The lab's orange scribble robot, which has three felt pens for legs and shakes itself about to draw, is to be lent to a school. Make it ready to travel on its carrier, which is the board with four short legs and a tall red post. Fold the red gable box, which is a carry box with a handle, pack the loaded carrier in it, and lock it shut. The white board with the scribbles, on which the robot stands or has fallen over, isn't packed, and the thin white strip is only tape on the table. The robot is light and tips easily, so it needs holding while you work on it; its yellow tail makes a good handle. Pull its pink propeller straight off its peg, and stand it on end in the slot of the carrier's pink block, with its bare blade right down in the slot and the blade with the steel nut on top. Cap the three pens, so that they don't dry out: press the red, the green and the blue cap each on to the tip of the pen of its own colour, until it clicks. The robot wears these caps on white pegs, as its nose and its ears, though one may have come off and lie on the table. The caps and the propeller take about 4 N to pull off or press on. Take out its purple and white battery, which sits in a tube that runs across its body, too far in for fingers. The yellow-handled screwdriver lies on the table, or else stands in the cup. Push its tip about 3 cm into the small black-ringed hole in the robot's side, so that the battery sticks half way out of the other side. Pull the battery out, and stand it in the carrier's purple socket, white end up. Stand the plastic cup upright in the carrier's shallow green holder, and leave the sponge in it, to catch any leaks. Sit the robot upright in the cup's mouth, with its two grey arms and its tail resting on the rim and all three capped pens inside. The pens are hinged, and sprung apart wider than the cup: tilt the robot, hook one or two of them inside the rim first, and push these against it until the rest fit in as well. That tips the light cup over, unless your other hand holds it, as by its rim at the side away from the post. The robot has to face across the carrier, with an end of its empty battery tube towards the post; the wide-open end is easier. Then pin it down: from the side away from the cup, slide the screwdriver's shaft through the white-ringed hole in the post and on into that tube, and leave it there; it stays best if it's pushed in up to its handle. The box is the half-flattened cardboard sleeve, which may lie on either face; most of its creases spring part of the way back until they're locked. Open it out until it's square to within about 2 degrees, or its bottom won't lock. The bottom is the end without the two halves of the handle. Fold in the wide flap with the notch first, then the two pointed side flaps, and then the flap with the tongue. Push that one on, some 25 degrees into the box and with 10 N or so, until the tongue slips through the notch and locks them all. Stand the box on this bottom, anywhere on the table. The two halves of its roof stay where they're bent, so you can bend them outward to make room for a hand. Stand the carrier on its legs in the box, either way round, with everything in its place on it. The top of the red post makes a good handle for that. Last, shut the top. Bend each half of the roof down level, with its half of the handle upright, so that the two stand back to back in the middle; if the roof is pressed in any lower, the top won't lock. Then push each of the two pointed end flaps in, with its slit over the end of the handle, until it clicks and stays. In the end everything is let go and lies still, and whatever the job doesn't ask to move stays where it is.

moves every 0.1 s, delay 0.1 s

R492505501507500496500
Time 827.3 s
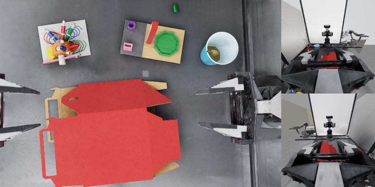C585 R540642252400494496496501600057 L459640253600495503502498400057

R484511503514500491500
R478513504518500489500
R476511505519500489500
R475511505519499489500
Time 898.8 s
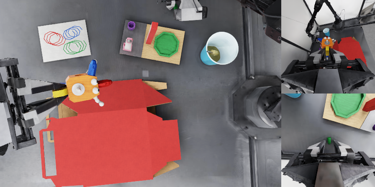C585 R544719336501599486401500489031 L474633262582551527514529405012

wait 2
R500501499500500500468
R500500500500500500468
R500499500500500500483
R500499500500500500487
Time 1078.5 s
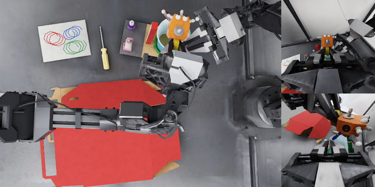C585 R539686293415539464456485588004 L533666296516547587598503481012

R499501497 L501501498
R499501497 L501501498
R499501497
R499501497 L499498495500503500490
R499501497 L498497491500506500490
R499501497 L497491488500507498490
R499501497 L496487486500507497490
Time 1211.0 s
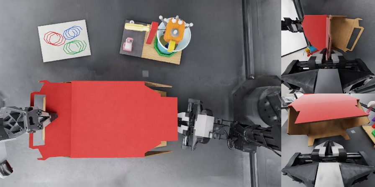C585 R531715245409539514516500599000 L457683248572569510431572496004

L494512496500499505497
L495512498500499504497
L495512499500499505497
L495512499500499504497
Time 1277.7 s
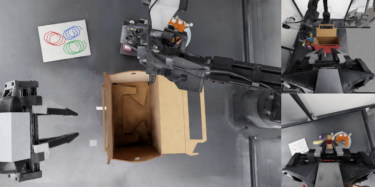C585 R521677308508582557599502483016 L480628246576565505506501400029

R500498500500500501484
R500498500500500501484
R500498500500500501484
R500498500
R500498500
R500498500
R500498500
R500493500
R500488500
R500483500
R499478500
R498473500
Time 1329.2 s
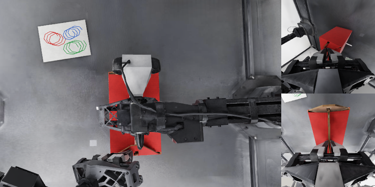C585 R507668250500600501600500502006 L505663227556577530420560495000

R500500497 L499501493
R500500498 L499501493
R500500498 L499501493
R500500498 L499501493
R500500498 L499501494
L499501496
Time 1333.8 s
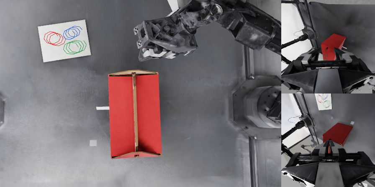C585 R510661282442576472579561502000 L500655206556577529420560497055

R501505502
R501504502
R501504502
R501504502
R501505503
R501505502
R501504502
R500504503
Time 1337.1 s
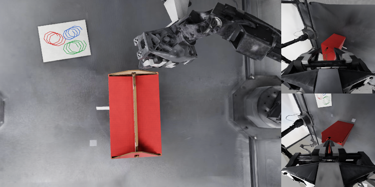C585 R511662278442576472579561503000 L500655206557577529420560497055

R501503493
R500503494
R500504493
R500504492
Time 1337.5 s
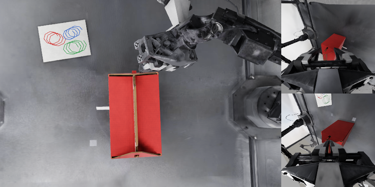C585 R511662276442576473579561502000 L500655206557577529420560497055

R501503493
R501504493
R501503493
R501504495
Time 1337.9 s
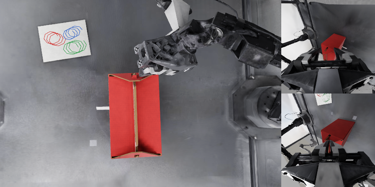C585 R511663273442576472579561503000 L500655206557577529420560497055

R500503498
R500503499
R501503500
R501504500
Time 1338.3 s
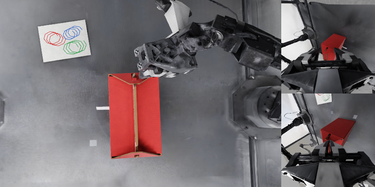C585 R511663272442576472579561503000 L500655206557577529420560497055

R501504500
R500503500
R500503500
R500502500
R500503500
R500503500
R500503500
R500503500
R500503500
R500503501
R500502501
R500502501
R500502501
R500502501
R500502501
R500502501
R500502501
R500502501
R500502501
R500502501
R500501508
R500500516
R499498524
R498496531
R500491530501500502514
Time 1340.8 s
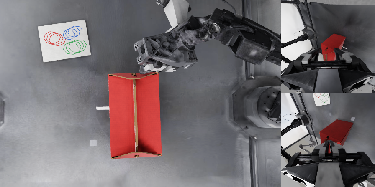C585 R511665277444577472580560503000 L500655206557577529420560497055

R503487527501500502513
R505484522500500502523
R506482519501500502515
R506481518501501502522
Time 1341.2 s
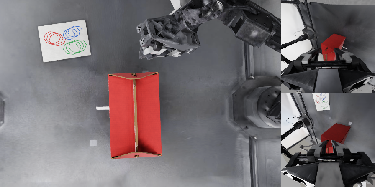C585 R513662285443577471580560502022 L500655206557577529420560497055

R507481517501500502516
R507480517501500502523
R507479517501500502516
R504484512501500502508
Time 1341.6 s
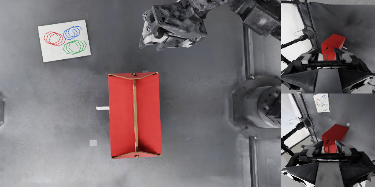C585 R516658289444577471580559502051 L500655206557577529420560497055

R502490508
R499493504
R499493503
R498493503
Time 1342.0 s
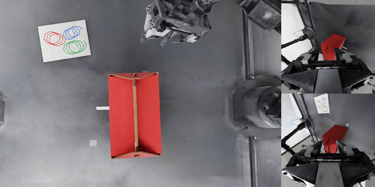C585 R517656291443577471580559502055 L500655206557577529420560497055

R499493503
R498494503
R498494503
R498494503
R498493503
R498493503
R499495502
R499496502
R499496502
R499496502
R499496502
R499496502
R500497501
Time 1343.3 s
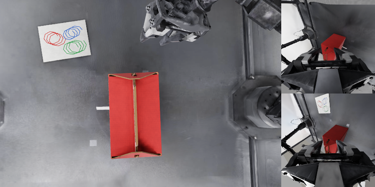C585 R516655292443577471580560502055 L500655206557577529420560497055

R500497501
hold
hold
hold
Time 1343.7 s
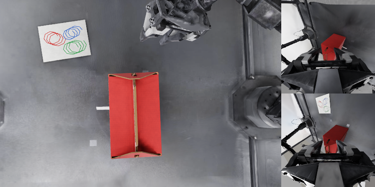C585 R516655292442577472580561502055 L500655206557577529420560497055

hold
hold
hold
hold
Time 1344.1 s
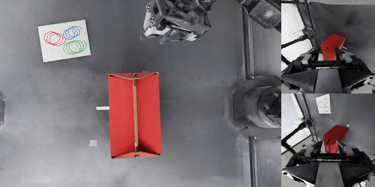C585 R516655292442577472579561502055 L500655206557577529420560497055

hold
hold
hold
hold
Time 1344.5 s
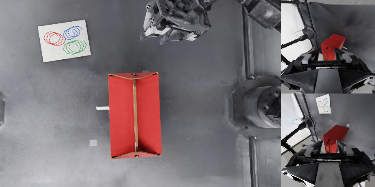C585 R516655292442577472579561502055 L500655206557577529420560497055

done
